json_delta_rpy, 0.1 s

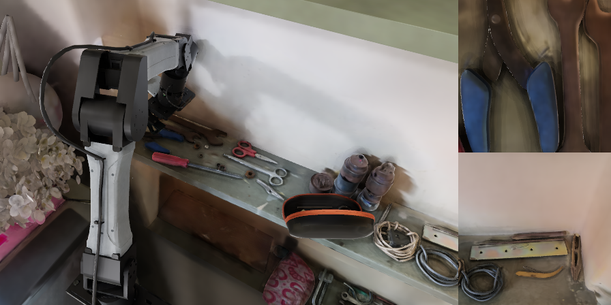R 276 -352 761, 84 2 -54, 1 -100 -2, 98. L 405 483 535, 6 34 -94, 100 -5 5, 98. Camera -118 8 1149, 60 32 -74, 48 -88 1

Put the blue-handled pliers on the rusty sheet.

{"left": {"rotation": {"roll": -0.2, "pitch": 0.1, "yaw": 0.0}}}
